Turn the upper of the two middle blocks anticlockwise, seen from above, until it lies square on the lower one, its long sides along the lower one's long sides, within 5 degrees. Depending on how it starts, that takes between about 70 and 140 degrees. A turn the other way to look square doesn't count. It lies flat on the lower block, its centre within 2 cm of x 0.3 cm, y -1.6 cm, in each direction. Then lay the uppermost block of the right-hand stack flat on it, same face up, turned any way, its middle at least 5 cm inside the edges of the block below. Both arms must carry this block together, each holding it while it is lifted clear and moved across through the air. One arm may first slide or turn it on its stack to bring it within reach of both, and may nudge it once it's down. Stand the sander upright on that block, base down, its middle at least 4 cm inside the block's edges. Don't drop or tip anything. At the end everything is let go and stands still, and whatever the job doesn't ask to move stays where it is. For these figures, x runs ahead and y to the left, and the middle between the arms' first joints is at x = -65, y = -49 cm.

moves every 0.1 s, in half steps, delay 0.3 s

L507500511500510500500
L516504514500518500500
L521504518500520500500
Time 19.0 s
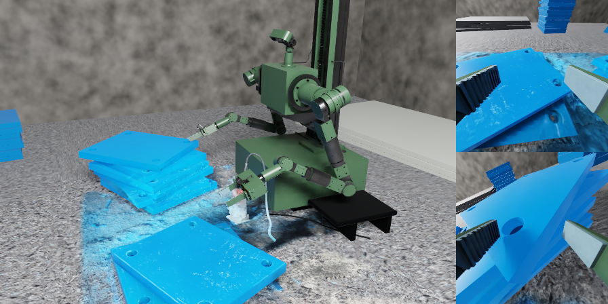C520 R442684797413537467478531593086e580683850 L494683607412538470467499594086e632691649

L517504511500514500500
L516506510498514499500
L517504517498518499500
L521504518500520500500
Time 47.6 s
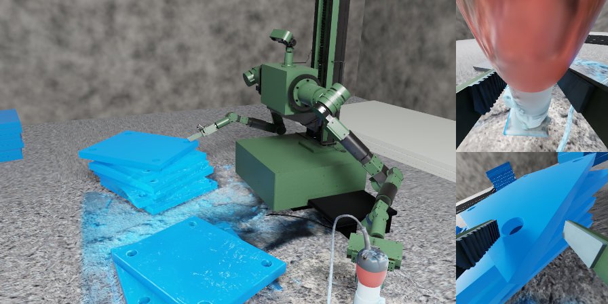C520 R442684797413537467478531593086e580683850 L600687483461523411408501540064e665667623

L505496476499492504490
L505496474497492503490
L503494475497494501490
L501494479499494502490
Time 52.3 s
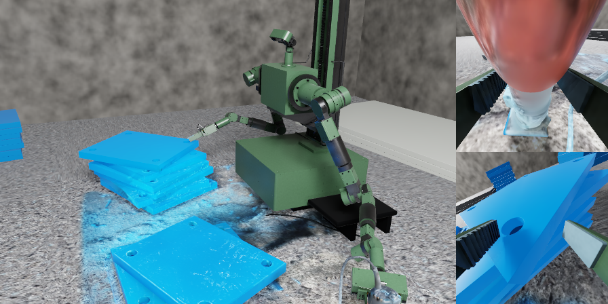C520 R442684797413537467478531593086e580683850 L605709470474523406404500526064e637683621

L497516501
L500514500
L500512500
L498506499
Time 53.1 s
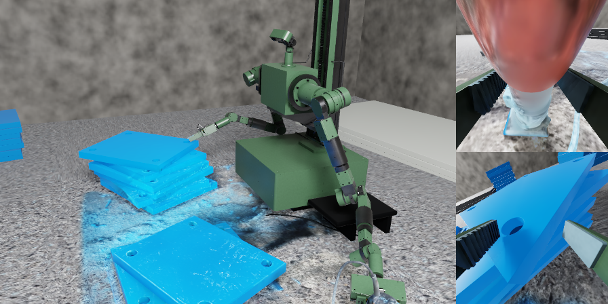C520 R442684797413537467478531593086e580683850 L604715470474523406404500526064e633684621

L500510500
L499512502
L499514502
L502514501
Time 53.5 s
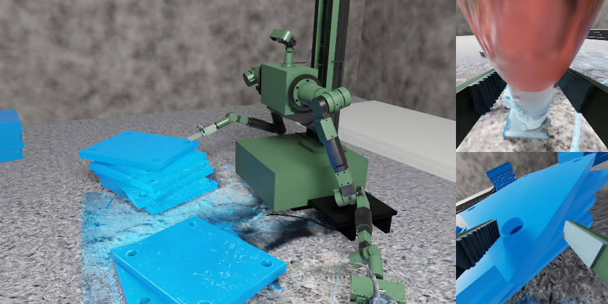C520 R442684797413537467478531593086e580683850 L604715470474522406404500527064e631685621

L502512501
L502514501
L501516503
L501512503
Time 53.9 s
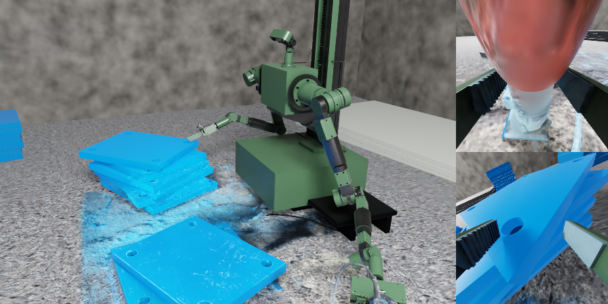C520 R442684797413537467478531593086e580683850 L604715469474521406404499527064e630685620

L504512501
L504514501
L503512503
L503508503
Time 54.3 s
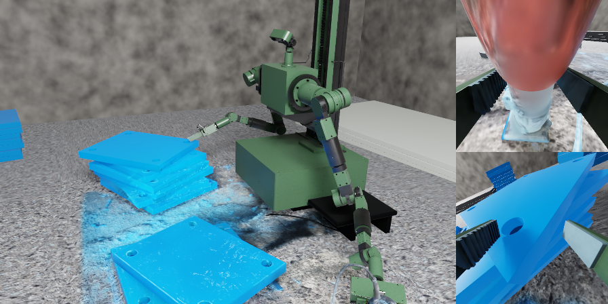C520 R442684797413537467478531593086e580683850 L604715469474520406404499527064e629685620

L504508501
L504510501
L501510503
L502506501
L502504501
L502504501
L502504501
L500504500
L500504500
L501504503
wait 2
L500502500500498500523
L500502500500498500523
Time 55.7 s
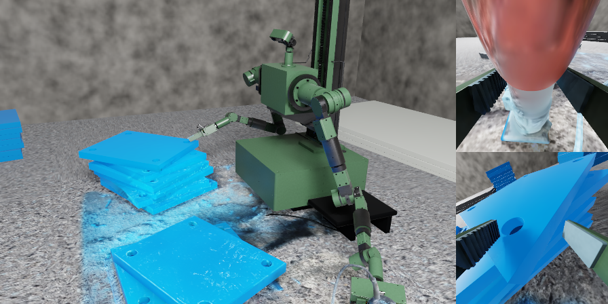C520 R442684797413537467478531593086e580683850 L604715469474520406404500527064e629685620

L500504500502500501517
hold
hold
hold
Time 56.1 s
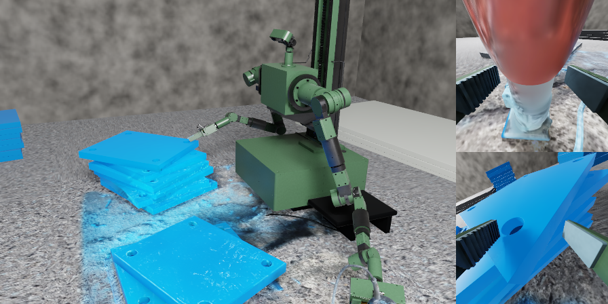C520 R442684797413537467478531593086e580683850 L603717470474521406404500527087e628685621

L502498511
L506496524
L507498522
L507496522
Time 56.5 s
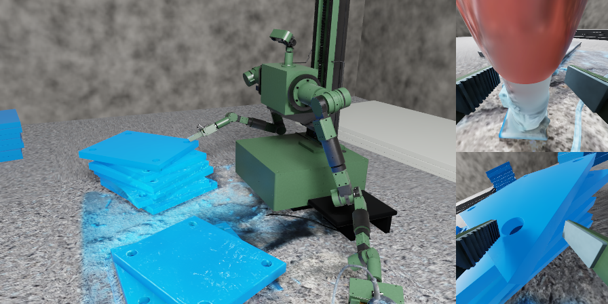C520 R442684797413537467478531593086e580683850 L603717470474521406404500527087e629685622

L508492524
L509494527
L507494526
L507492526
